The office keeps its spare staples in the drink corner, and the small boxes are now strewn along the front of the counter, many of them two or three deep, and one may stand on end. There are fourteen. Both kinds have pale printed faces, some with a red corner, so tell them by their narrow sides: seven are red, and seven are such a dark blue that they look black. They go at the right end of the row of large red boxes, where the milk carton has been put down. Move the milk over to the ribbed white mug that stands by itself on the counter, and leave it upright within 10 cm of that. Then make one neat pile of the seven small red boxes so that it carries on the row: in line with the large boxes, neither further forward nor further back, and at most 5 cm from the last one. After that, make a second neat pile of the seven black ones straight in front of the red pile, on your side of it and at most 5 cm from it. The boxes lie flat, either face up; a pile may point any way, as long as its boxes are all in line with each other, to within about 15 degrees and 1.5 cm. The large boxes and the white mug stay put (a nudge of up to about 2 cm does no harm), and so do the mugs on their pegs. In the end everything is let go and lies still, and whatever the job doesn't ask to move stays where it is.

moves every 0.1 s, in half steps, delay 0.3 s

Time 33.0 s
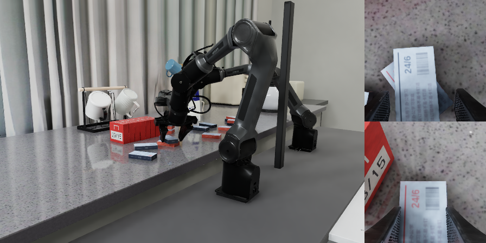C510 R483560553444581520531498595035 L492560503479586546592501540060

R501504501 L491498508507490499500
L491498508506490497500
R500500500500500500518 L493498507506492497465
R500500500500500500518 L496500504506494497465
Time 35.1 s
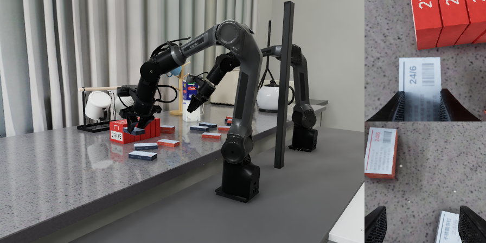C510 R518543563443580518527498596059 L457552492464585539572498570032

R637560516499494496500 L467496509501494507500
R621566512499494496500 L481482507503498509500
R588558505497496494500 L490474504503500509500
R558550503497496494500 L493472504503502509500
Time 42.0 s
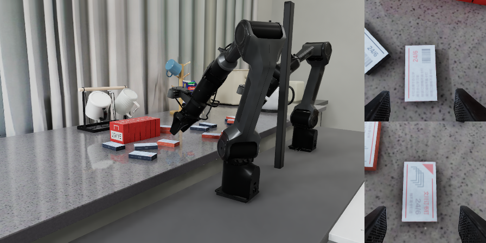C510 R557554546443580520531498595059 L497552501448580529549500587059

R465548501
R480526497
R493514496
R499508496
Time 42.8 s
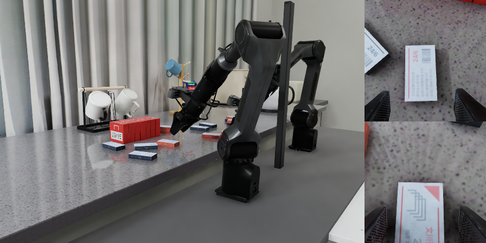C510 R549564547442579520529498596059 L497552501448580529549500587059

R503504497499500499491
R503504497497502500491
R503504497497502500491
R497482497
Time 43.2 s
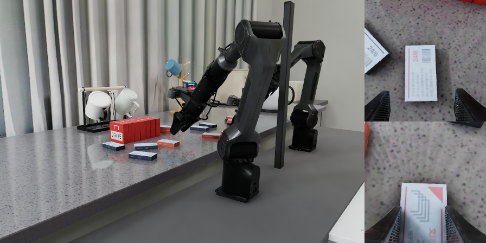C510 R549564547442579519529497596035 L497552501448580529549500587059

R493460498
R448428494500502500490
R404400492503504503490
R363400492
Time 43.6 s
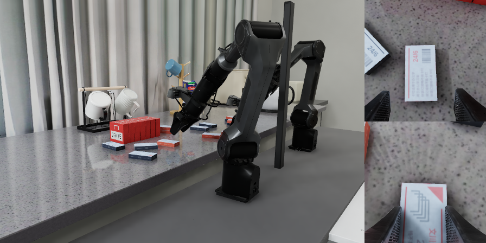C510 R548562546444581518530499596035 L497552501448580529549500587059

R344418496503500500490
R333440507
R330452516
R339462529500496506490
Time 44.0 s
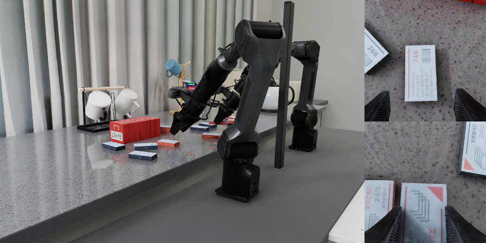C510 R525550545446581521532497595035 L497552501448580529549500587059

R351464534498496507490
R389462531498496510490
R422456525498494513490
R457446510498496516490
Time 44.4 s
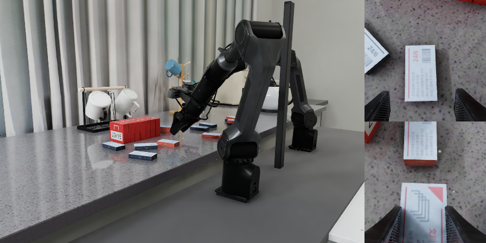C510 R499553549450584521532495595035 L497552501448580529549500587059

R476436501497496517490
R484430498498496518490
R487428498498496518490
R487428498498498518490
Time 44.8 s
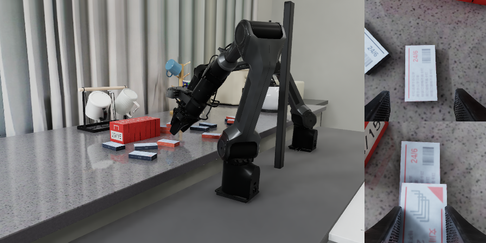C510 R494557552452585521531495595035 L497552501448580529549500587059

R487428498498498518490
R490434498497498517490
R492450500498498513490
R494470500500498508490
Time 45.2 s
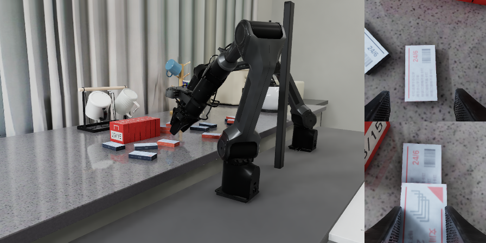C510 R493554552450584520531495595035 L497552501448580529549500587059

R494490500
R496500498
hold
hold
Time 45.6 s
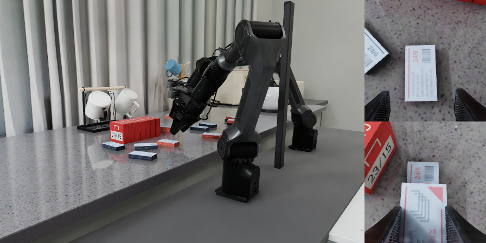C510 R492548552445581519531498595035 L497552501448580529549500587059

hold
hold
R494506503 L490512504
R486510505 L480526508
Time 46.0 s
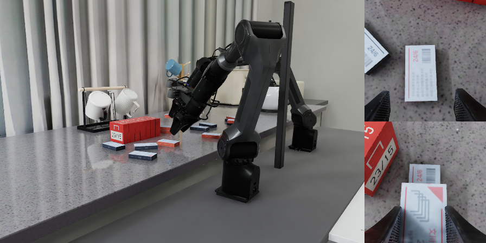C510 R492548551445581519530498595035 L497552501448580529549500587059

R467520512 L467546518
R453532517 L457560527
R457544516 L464552526
R469550511 L475538523
R484542504 L488516514
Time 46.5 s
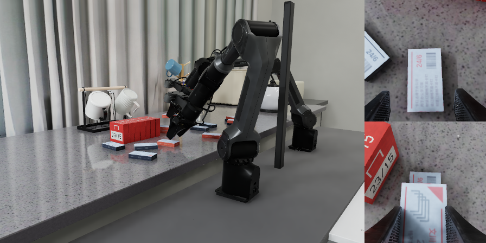C510 R486550553444580520530497595035 L491561502448581527549502587059

R490528498 L497504508
R494512497
R500508497
R501508499
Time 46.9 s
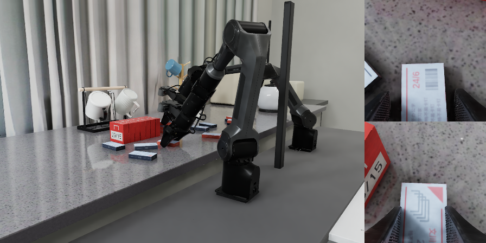C510 R483556555445581520530497595035 L489564505448580529550502586059

R501508499
R501508499496502498518 L500498500503500500466
R501508499496502498518 L500498500503500500466
R501506499497502500511 L500496500501500501481
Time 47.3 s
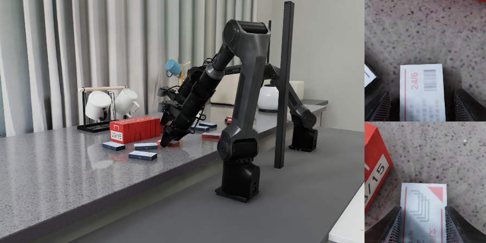C510 R483556554444581520529497596038 L489564505448580529550501587052

R501506499 L500496500501500501491
R501506499 L500496500501500501491
L499496499500500500491
R509480497
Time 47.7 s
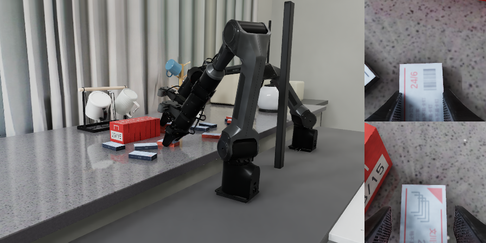C510 R483557554444581519530498595051 L489565505448580529550501587035

R513458496
R544438505
R569420514
R602428532501500501508 L497478503501498501490
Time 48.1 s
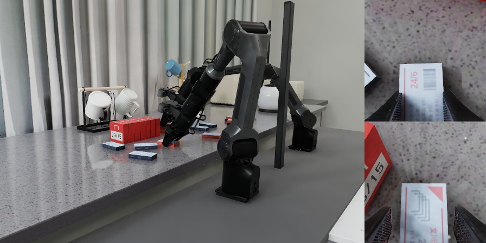C510 R484557554445581519531498595051 L489564505448580529550501586035

R623450548501500499508 L494456506500496503490
R640474563 L493424542500494503490
R647486567501502501500 L497404578499492501490
R651496569 L513412618499490501490
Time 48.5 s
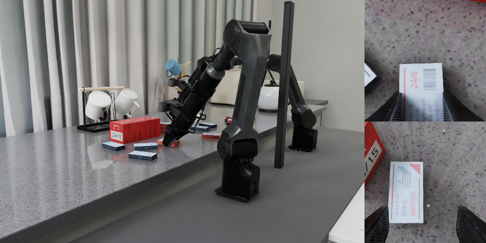C510 R499545559445581519531499595059 L489562505448580530549500587035

R651504569 L526434641496488501490
R650514570 L539458651497484503490
R648522569500500497500 L544470654501482504490
R647530567 L532484635503480503490
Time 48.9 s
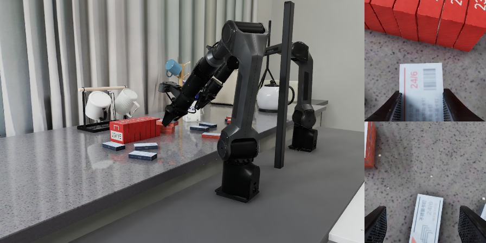C510 R526540571444580520533499594059 L489546522445579526544502590035

R645538566 L515492618501482501490
R631548560500498494500 L490496576499486499490
R618556551497498494500 L473496542499492499490
R578554533497498494500 L478490515
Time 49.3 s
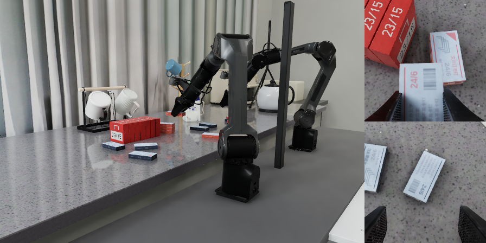C510 R556541586443579522535499594059 L495546549443580520534502594035

R545550518496496496500 L483482502
R513538505493496496500 L489476497
R496530501493498496500 L490474498
R487524498490500496500 L490474498
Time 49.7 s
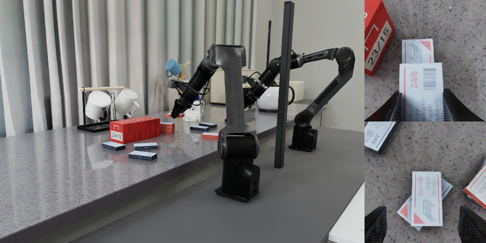C510 R572546592443579524534497594059 L493548553445581517532502595035

R487522498490500496500 L493478498
R489524497490500496500 L494482497
R489524497490500496500 L496484498
R490522498490500496500 L497488500
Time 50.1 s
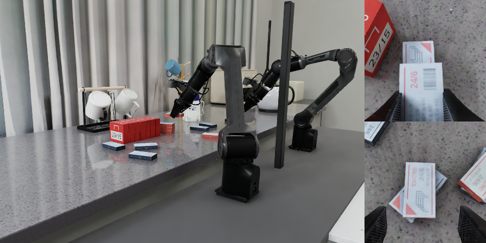C510 R572547592442578524534496594059 L493547553444581517532502595035

R493518498493500496500 L499494499
R496510498
hold
hold
